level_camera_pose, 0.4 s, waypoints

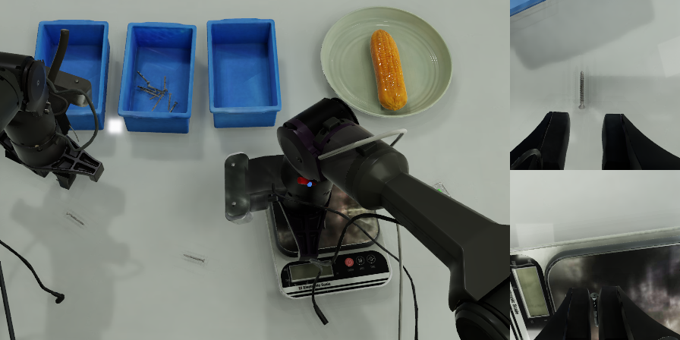R 85 785 301, 0 100 0, -4 0 100, 4. L -229 820 369, 0 100 -3, 92 -1 -39, 19. Camera 856, 4 91 42, 100 -4 0
R521696325500600500496500600004 L443705342500600497592499461019

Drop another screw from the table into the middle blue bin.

R509686338488598516507485599000 L442710343500600498593499463020
